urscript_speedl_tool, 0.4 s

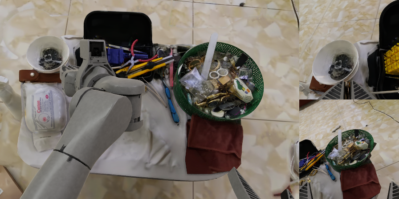R 255 613 70, -4 63 78, 90 37 -25, 119. L -155 771 377, -45 72 53, 89 38 25, 8. Camera 849, 7 93 36, 100 -7 0

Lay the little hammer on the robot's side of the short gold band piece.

speedl(in_tool([0.000, 0.000, 0.000, 0.00, 0.00, 0.00]), a=5) # right
rq_move(2) # right
speedl(in_tool([-0.006, -0.039, -0.003, 0.05, -0.03, -0.07]), a=5) # left
rq_move(248) # left
